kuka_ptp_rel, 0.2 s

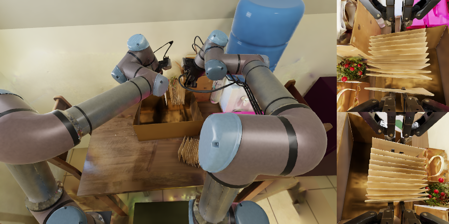R joints 84 -81 93 -110 -68 81, 605 -142 271, 17 34 -92, 98 5 19, 11. L joints 52 -74 88 -123 -97 -129, 599 -23 267, 19 -29 -94, -98 -5 -19, 12. Camera -92 -43 897, 64 0 -77, -3 -100 -2

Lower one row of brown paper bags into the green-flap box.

R: PTP_REL {A1 0.11, A2 0.98, A3 0.42, A4 -1.40, A5 -0.01, A6 0.12}
L: PTP_REL {A1 0.21, A2 0.81, A3 0.66, A4 -1.49, A5 -0.02, A6 0.04}
L: GRIP(12.1)
